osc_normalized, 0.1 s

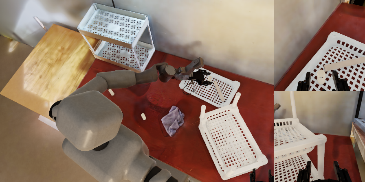R 282 -518 125, 91 40 -9, 41 -91 0, 52. L 613 -107 50, 54 -67 -51, -78 -62 0, 51. Camera 0 -347 1240, 25 41 -88, 57 -80 -20

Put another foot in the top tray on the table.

[0.000, 0.000, 0.000, 0.000, 0.000, 0.000, -0.48, 0.002, 0.000, 0.040, 0.000, 0.000, 0.000, -0.49]
